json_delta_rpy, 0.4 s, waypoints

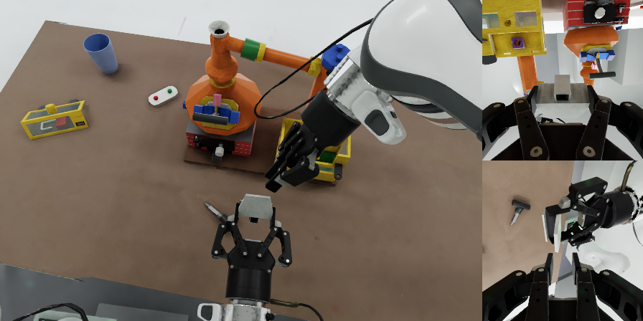R 358 -14 285, -47 46 -75, -87 -10 48, 27. L 329 8 196, 99 9 -5, -8 99 6, 65. Camera 140 4 763, 45 8 -89, 19 -98 1

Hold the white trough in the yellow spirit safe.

{"right": {"position": {"x": 1.4, "y": 16.7, "z": -9.6}, "rotation": {"roll": 1.0, "pitch": 2.2, "yaw": -2.4}}, "left": {"position": {"x": -2.1, "y": 17.5, "z": 5.6}, "rotation": {"roll": -0.7, "pitch": -0.9, "yaw": -0.4}, "grip": 0.28}}
